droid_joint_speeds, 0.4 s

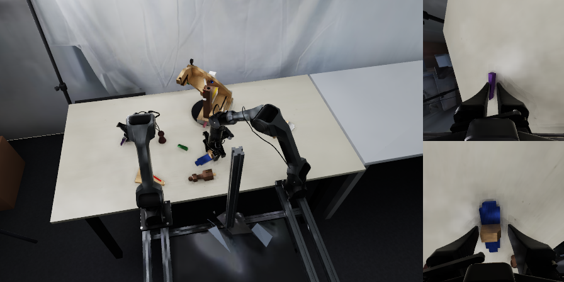R joints 46 121 -77 15 50 104, 252 8 21, -7 12 -99, -93 -37 2, 59. L joints -4 124 -66 69 42 -36, 428 409 19, 30 61 -74, -27 -68 -68, 12. Camera -560 166 1146, 62 -12 -78, -18 -98 0

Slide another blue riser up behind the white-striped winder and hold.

[-0.37, -0.01, 0.27, 1.01, -0.02, -1.14, 0.40, 0.12, -0.22, -0.08, -0.78, 0.12, 0.88, 0.65]
